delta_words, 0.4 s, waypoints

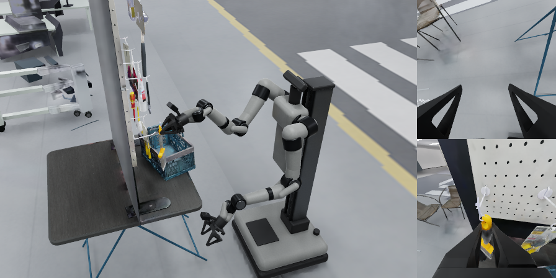R -217 921 1409, -82 24 -52, -52 5 85, 19. L -14 1417 1210, -66 66 -36, -28 22 93, 90. Base. Camera 1311, 0 56 83, 100 0 0

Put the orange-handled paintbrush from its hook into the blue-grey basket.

R right 2 up 74 away 115 ccw 13 tipleft 6 close 19 L tipaway 0 B500500501
